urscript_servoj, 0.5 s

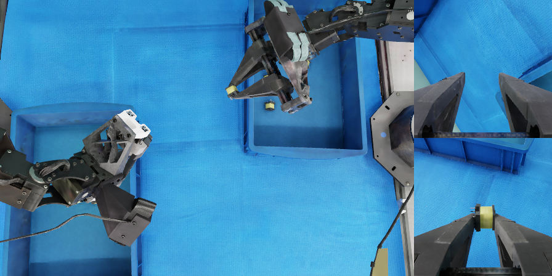R joints -25 -9 40 73 41 -96, 47 -65 205, -33 77 -55, 93 36 -5, 15. L joints -25 -6 29 42 56 -1, -46 93 187, 39 -48 -79, -57 54 -61, 30. Camera -163 9 802, 21 -4 -98, 0 -100 4
servoj([-0.4357, -0.1638, 0.6943, 1.2820, 0.7148, -1.6775]) # right
rq_move(193) # right
servoj([-0.4371, -0.1044, 0.5125, 0.7296, 0.9699, -0.0139]) # left
rq_move(129) # left

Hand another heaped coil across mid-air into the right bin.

servoj([-0.4766, -0.2241, 0.7684, 0.9057, 0.6612, -1.3213]) # right
rq_move(255) # right
servoj([-0.4486, -0.1062, 0.4974, 0.4885, 1.0410, 0.0030]) # left
